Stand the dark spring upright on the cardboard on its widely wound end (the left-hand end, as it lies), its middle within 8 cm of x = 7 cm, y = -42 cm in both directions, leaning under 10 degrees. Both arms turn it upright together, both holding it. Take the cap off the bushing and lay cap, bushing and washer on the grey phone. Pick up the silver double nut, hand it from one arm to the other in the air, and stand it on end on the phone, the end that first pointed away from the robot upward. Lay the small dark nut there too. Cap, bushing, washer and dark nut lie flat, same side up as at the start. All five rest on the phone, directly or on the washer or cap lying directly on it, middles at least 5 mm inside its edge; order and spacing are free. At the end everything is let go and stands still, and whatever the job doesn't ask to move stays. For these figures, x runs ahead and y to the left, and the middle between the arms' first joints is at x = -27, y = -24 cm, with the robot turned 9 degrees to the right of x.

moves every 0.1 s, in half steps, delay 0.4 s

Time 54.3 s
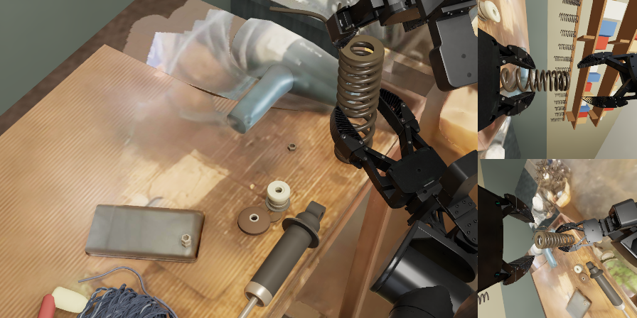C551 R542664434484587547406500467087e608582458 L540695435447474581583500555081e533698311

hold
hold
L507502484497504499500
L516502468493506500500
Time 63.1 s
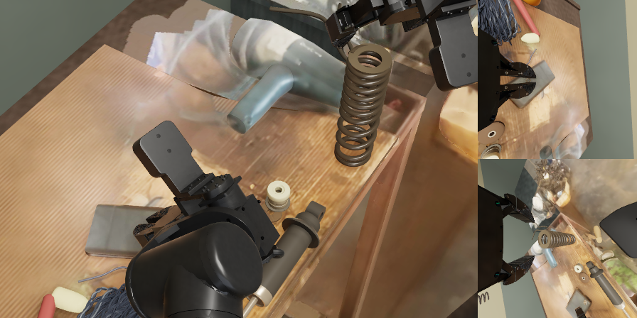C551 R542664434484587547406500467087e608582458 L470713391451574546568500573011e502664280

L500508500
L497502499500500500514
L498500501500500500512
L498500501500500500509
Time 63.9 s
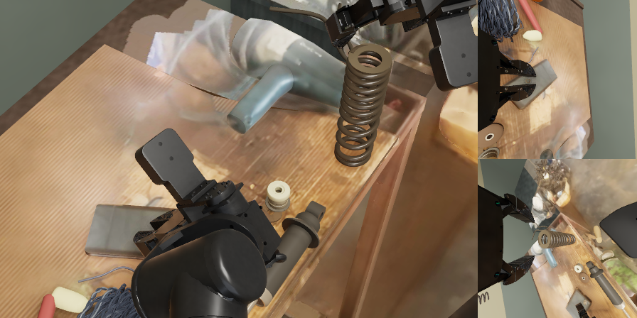C551 R542664434484587547406500467087e608582458 L469716391451574546568500573021e503666280

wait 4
L504482500
L505462501
L523454512498500501500
L541456523498502501500
L562470531496508498509
L561478530493508495509
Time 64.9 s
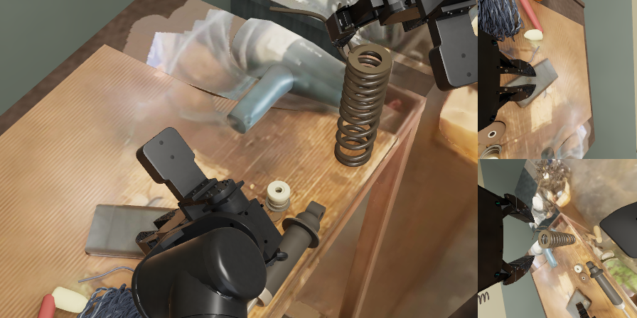C551 R542664434484587547406500467087e608582458 L472714391453576545569499573021e503666282

L562482531491510492515
L561484530490514490511
L557490527488514491512
L556492530488512491507
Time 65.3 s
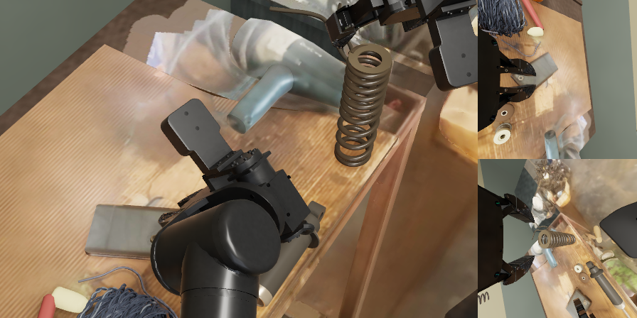C551 R542664434484587547406500467087e608582458 L482708396456579543571500570027e501667288

L559496531488512491500e477470552
L554498526490510494500e475462544
L528496516495504499500
L526498513496502498500
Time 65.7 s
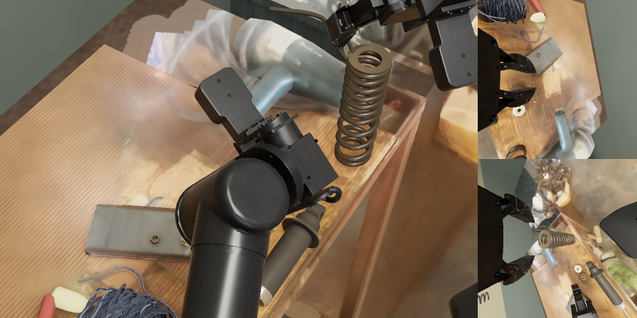C551 R542664434484587547406500467087e608582458 L496707401468586540578500563041e498666298

L523500512496502498500e490476522
L521500513e485466518
L508496507
L510498506
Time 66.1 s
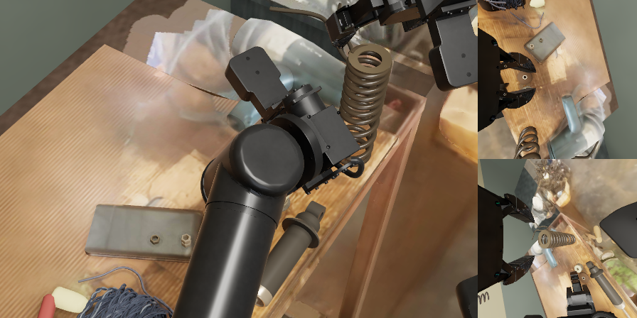C551 R542664434484587547406500467087e608582458 L505708405474589537581500559042e495662306

L511498507
L508498507e486466508
L507500505e482458506
L501496502
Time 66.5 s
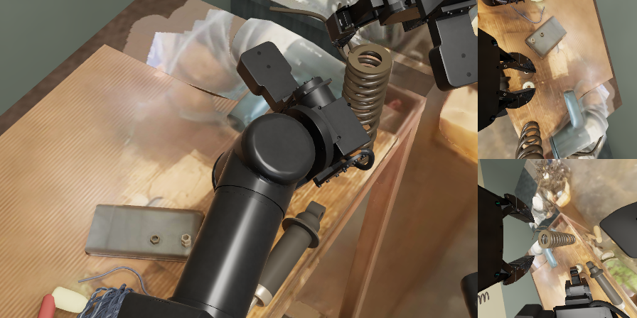C551 R542664434484587547406500467087e608582458 L509708407475590536582499557042e494658309

L506498503
L507500505e492476509
L505504504e491468508
L497504502
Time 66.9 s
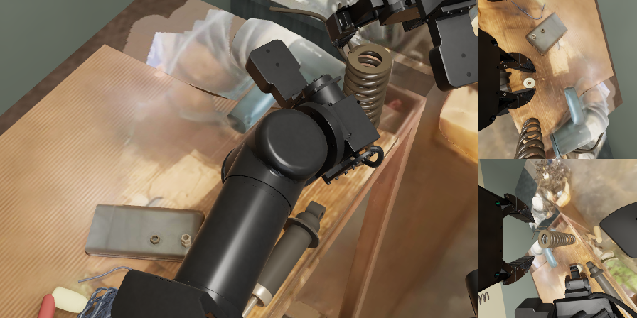C551 R542664434484587547406500467087e608582458 L512709408475590536582500557042e492654310

L496502500
L494498501
L494496501
L494496501
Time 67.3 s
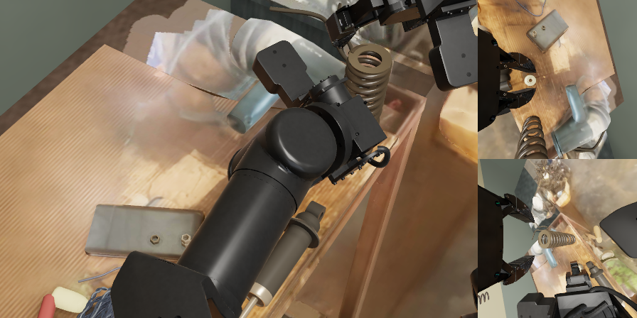C551 R542664434484587547406500467087e608582458 L514710409475590536582500557042e491651311

L494496501
L495496503
L497496502
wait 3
L498502501
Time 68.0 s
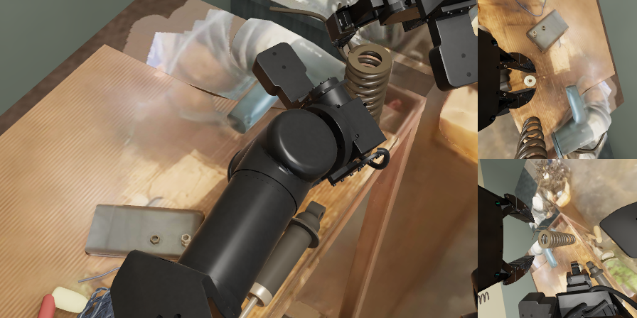C551 R542664434484587547406500467087e608582458 L513710409475590536582500558042e491651311

L499506503
L499510503
L502514503e495476507
L503516501e492472507
L499510498
L503512498
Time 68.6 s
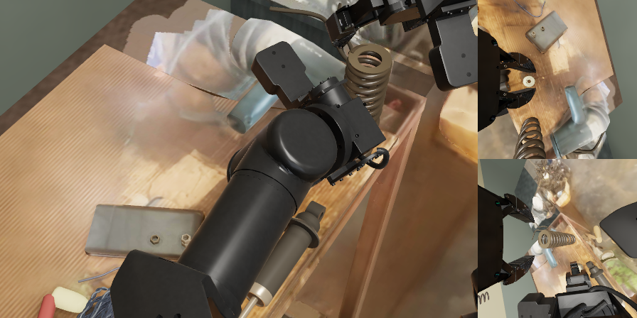C551 R542664434484587547406500467087e608582458 L512711409474589537582500558042e491650312

L504512500
L503510498499500498484e498488504
L503508498499500498484e498488504
L502502499498502501487
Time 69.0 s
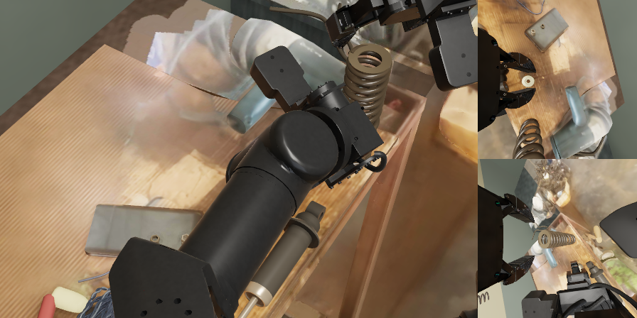C551 R542664434484587547406500467087e608582458 L512712409474589536582500558042e490647312

L504502500500502500494
L503502501499500498494
L502502499499500498494
L502502499500500500504
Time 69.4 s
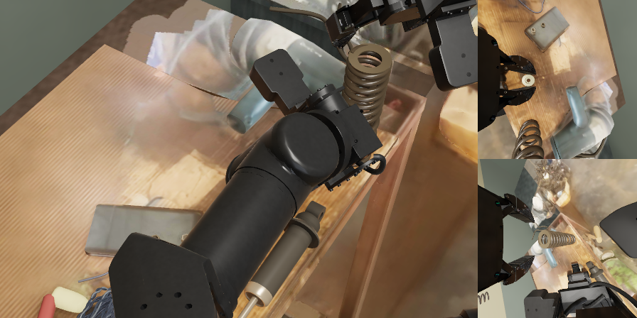C551 R542664434484587547406500467087e608582458 L512713409474590536581500558033e490646312

hold
hold
hold
hold
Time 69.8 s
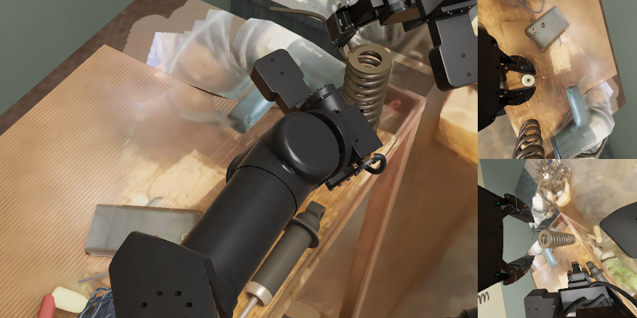C551 R542664434484587547406500467087e608582458 L512713409475590536582500558033e490646313

L500484500500500500490
L499466498
L474458494501502502490
L450460489501504502490
L434474482501506502490e491452461
L432482482501508502490e493458460
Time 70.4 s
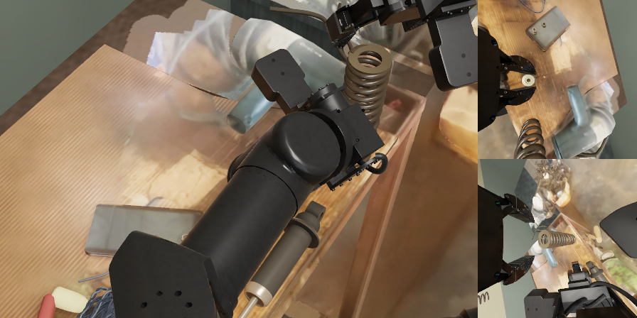C551 R542664434484587547406500467087e608582458 L513711409475590535582500558033e489645311

L429490476499510503490
L431494480501512502490
L429496481501514502490
L428498479501514502490
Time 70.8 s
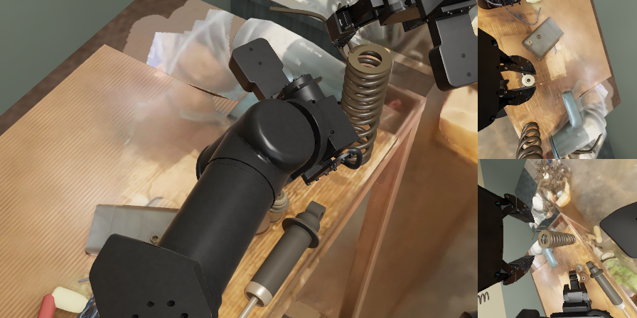C551 R542664434484587547406500467087e608582458 L502707405478590537585499552033e488638305

L433504481501510502490
L443508482499508503490
L464508489
L476510495
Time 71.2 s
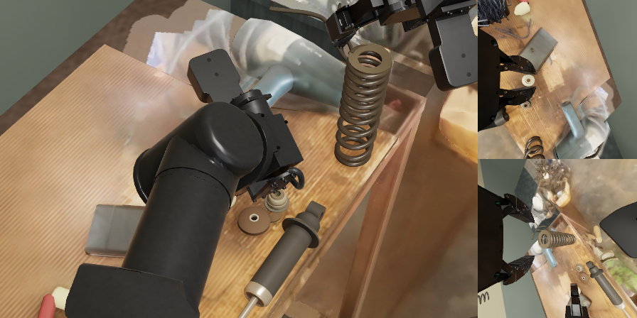C551 R542664434484587547406500467087e608582458 L489707401482590540590499543033e488635299

L482516497500502500490
L490514494
L493512495e502514496
L497510499e501516497
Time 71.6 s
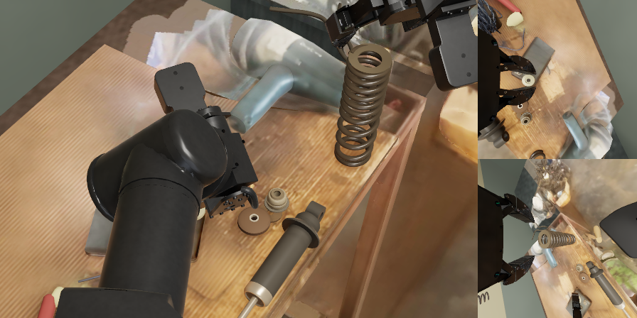C551 R542664434484587547406500467087e608582458 L482710399482590540592500540033e488634297

L498512501
L498510501
L498510501
L499510503
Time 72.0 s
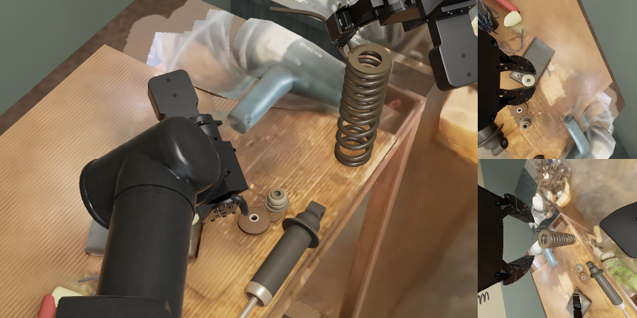C551 R542664434484587547406500467087e608582458 L482712398483590540592500540033e489636297

L498510501
L500510500
L498510501
L498512501
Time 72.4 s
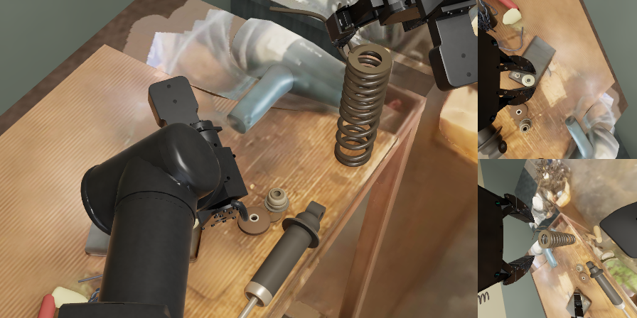C551 R542664434484587547406500467087e608582458 L481714398483590540592500540033e489637297

L499508503500500500514
L501502502500500500512
L501500502500500500509
hold
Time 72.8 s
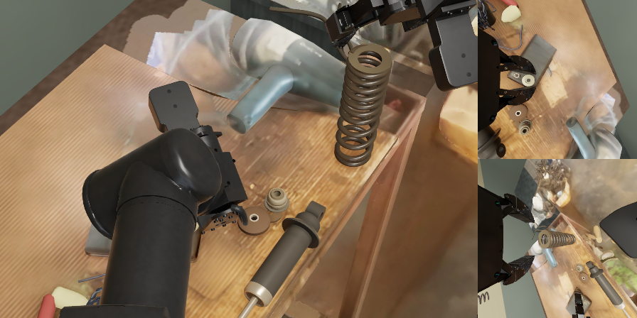C551 R542664434484587547406500467087e608582458 L481716398483590540592500540033e489638297

hold
hold
hold
hold
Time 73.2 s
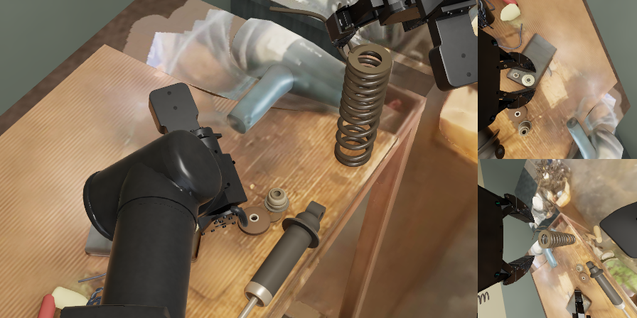C551 R542664434484587547406500467087e608582458 L481717398483590540592500539043e489638297

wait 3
L500482500
L502464499
L520458511497506499500
L544462521493512500500
L560474528486520499500
L559484526480524498500
L558492524477526497500
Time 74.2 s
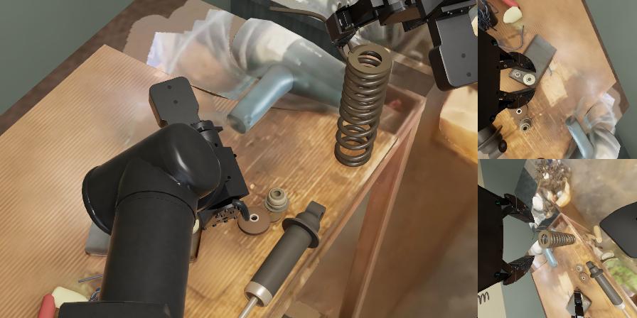C551 R542664434484587547406500467087e608582458 L485711399485591538593500538043e488636301

L556496525477526497500
L555500524477526497500e515484595
L550502522480524498500e519486589
L532500516486514499500
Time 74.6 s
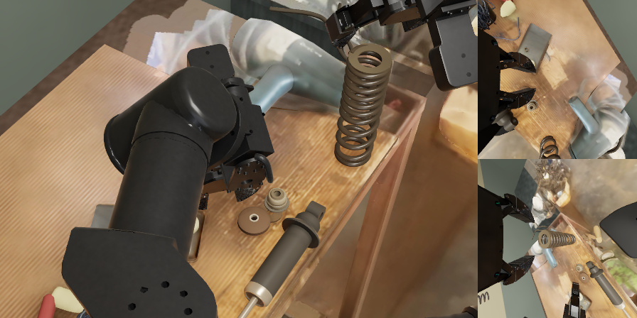C551 R542664434484587547406500467087e608582458 L497709403492596529597501524043e488632313

L525500511487512498500
L521502509487514498500
L517502509490512499500
L508500507496506500500
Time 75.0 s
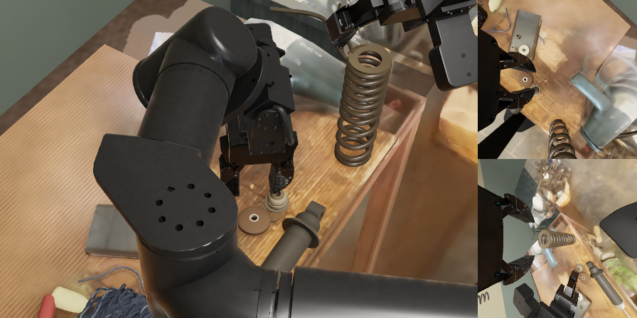C551 R542664434484587547406500467087e608582458 L508710408498599515600500507043e491629330

L506502503e507480512
L511502503e505478509
L506500503
L509502504
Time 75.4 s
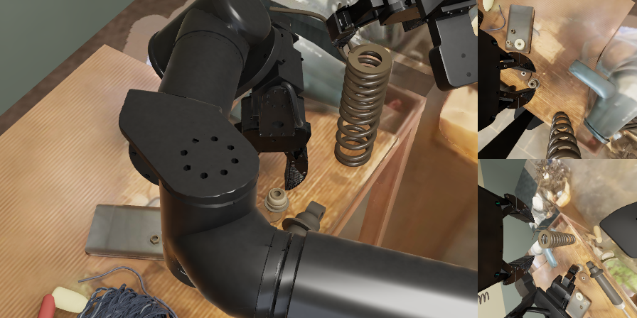C551 R542664434484587547406500467087e608582458 L511711409501600509600499501043e494627337

L509504504
L508506502
L504510500
L503512498
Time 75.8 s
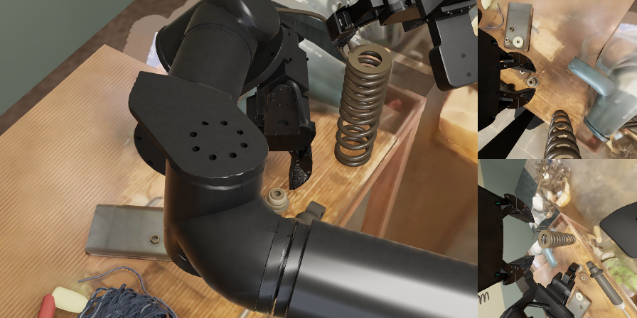C551 R542664434484587547406500467087e608582458 L513711410500600509600500501043e494625338

L502512499e503494505
L502508499e503492505
hold
hold
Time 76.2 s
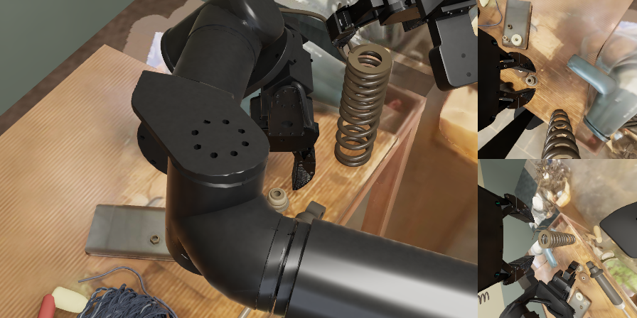C551 R542664434484587547406500467087e608582458 L514713410500600509600500501043e495625339

hold
L498506501
L497514499
L501516497
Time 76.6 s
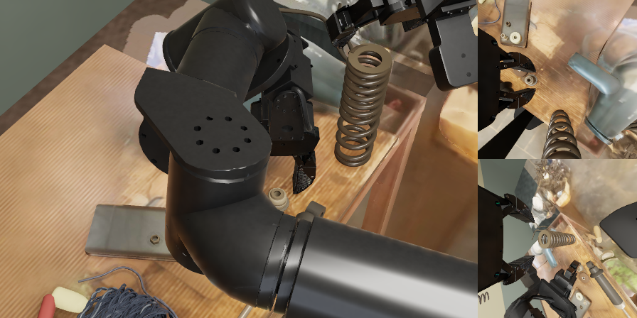C551 R542664434484587547406500467087e608582458 L514714410500600509600500501043e495625339

L503514498
L502512499
L502512499
L502512499
L502514499
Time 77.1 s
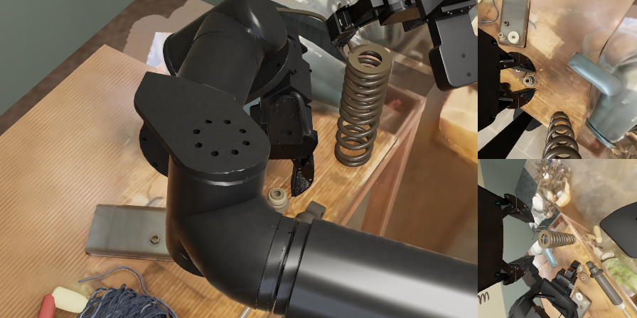C551 R542664434484587547406500467087e608582458 L513716410500600509600500501043e495626339

L502514499
L502514499
L502512499
L502512499
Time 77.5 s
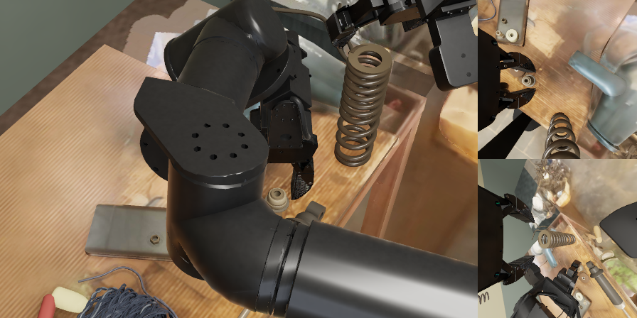C551 R542664434484587547406500467087e608582458 L513718410500600510600500501043e495628339

L500508500499500498486
L500504500499500498486
L502502499500500500489
L505504497500500500494
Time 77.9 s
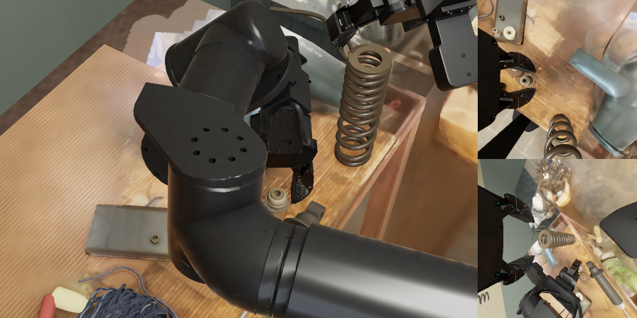C551 R542664434484587547406500467087e608582458 L513720410500600509600500501043e495629339

L505504497499500498494
L502504496497500499494
L502504496497500499505
L502504496
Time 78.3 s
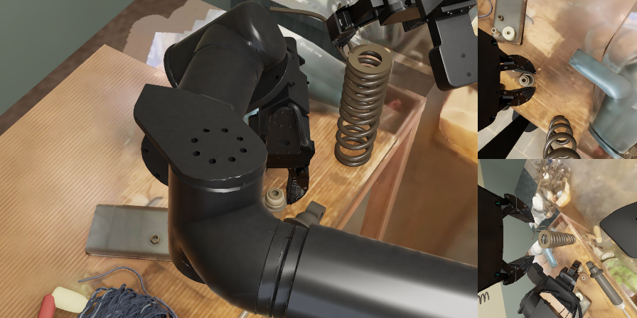C551 R542664434484587547406500467087e608582458 L513720410499600510600501501035e495629339

L502504496
L502504496
L502504496
L502504496
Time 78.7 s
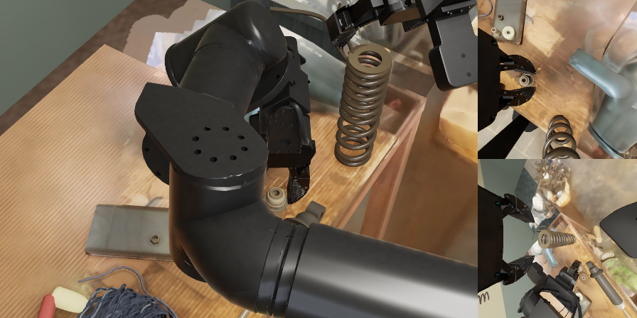C551 R542664434484587547406500467087e608582458 L513720410500600509600500501035e495629339

L502504496
L502504496
L502504496
L502504496
L502504496
L502504496
L502504496
L502484496500502500490
L502466496
L485446497500498500490
L468438497501496502490
L446454494501490502490
L435470491501486502490
L429484488500482500490
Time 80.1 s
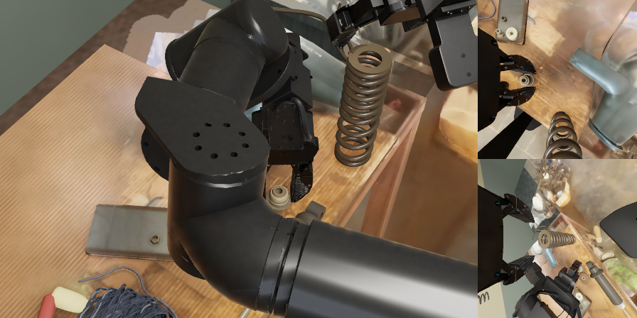C551 R542664434484587547406500467087e608582458 L514715409501600508600499500035e495626339

L429486488500480500490
L426490487501476502490
L428494486501476502490e494482482
L428498486501474502490e497484488
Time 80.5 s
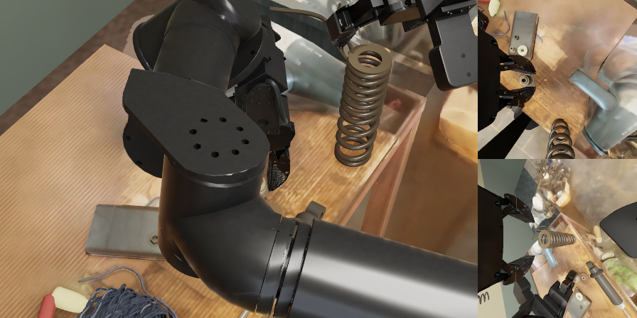C551 R542664434484587547406500467087e608582458 L502709408500600508600499509034e494622336

L423496487501474502490
L424500484500476500490
L427504485500478500490
L431508484500480500490
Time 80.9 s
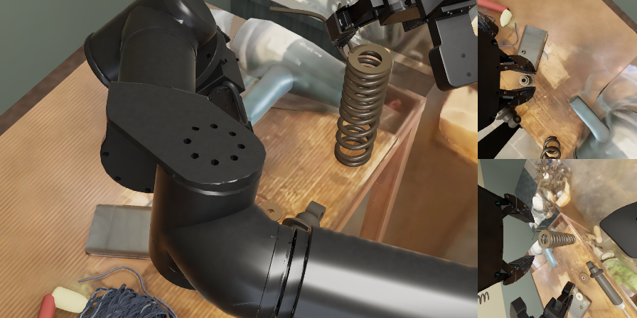C551 R542664434484587547406500467087e608582458 L489708405498600509597500525034e493621333

L438510485498484501490
L459508489498490501490
L471512494500494500490
L473516493500496500490e503496510
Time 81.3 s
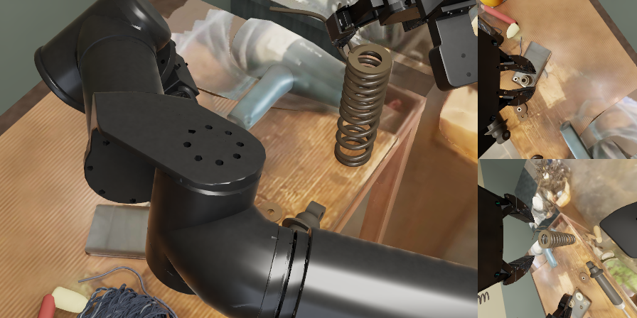C551 R542664434484587547406500467087e608582458 L474709402497600509592499540034e492621332

L481512495e505492509
L482506497
L486506499
L491510501
